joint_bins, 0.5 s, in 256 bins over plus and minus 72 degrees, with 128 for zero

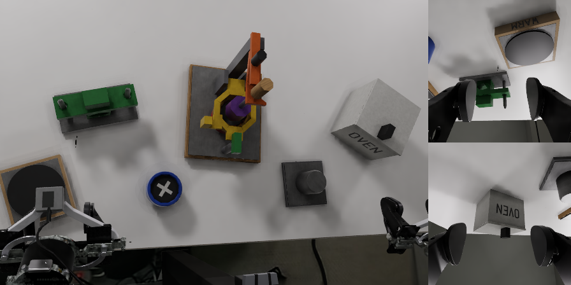R joints -59 37 23 124 41 -1 -27, 146 -304 134, 71 -5 -70, 4 100 -4, 84. L joints 47 -32 -24 129 -38 1 52, 146 273 120, 55 3 -83, -2 100 2, 61. Camera 145 200 707, 17 -25 -95, -2 -97 25

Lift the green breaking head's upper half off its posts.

147 121 121 124 122 121 127 255 68 138 163 107 153 152 145 181
